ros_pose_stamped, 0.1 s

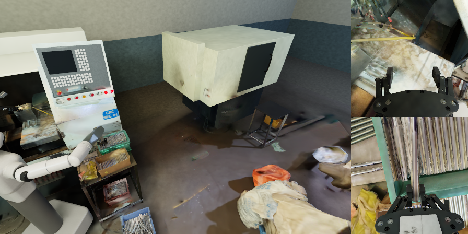R 557 -343 181, 31 24 -92, 59 -81 -1, 13. L 462 329 538, 78 -21 -58, -26 -96 0, 68. Camera -393 -1307 1383, 77 21 -60, 26 -97 0
right_pose: {position: {x: 0.5574, y: -0.3431, z: 0.1813}, orientation: {x: -0.931, y: -0.304, z: -0.189, w: 0.070}}
right_gripper: {position: 0.0126}
left_pose: {position: {x: 0.4618, y: 0.3290, z: 0.5380}, orientation: {x: 0.882, y: -0.118, z: 0.452, w: 0.061}}
left_gripper: {position: 0.0684}

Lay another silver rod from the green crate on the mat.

right_pose: {position: {x: 0.5361, y: -0.3191, z: 0.1810}, orientation: {x: -0.951, y: -0.231, z: -0.195, w: 0.069}}
right_gripper: {position: 0.0000}
left_pose: {position: {x: 0.4619, y: 0.3290, z: 0.5382}, orientation: {x: 0.882, y: -0.118, z: 0.452, w: 0.061}}
left_gripper: {position: 0.0685}
